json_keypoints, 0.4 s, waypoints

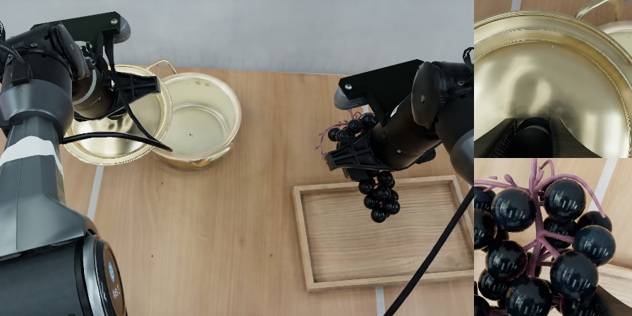R 309 -112 128, 19 10 -98, 36 -93 -3, 65. L 361 252 144, 39 -2 -92, 20 -97 10, 22. Camera -1 47 707, 46 4 -89, 8 -100 0
{"right": {"points": [287.2, -123.7, 245.5, 294.1, -72.1, 129.3, 324.8, -151.5, 127.0]}, "left": {"points": [315.2, 254.3, 254.3, 365.6, 232.0, 145.7, 357.3, 272.6, 141.5]}}

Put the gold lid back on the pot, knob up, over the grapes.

{"right": {"points": [319.7, -26.5, 267.5, 339.5, 33.6, 158.9, 375.3, -32.1, 154.9]}, "left": {"points": [314.9, 347.4, 262.6, 357.2, 346.4, 149.2, 345.8, 375.7, 149.0]}}
